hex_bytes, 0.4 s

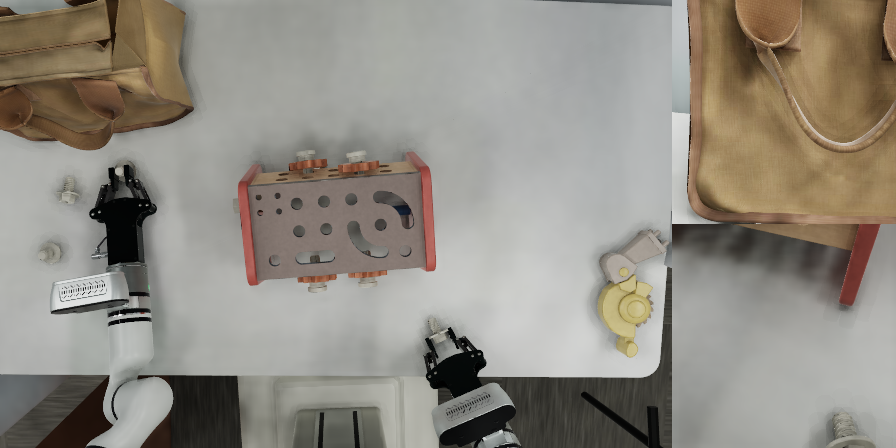R 166 839 -295, -21 88 43, 90 0 44, 31. L -320 829 -35, -16 37 91, 99 0 17, 17. Camera 858, 0 99 -13, 100 0 0

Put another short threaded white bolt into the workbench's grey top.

8918056FC8028007F7B7680A8077FF7FD7FE80EFFF
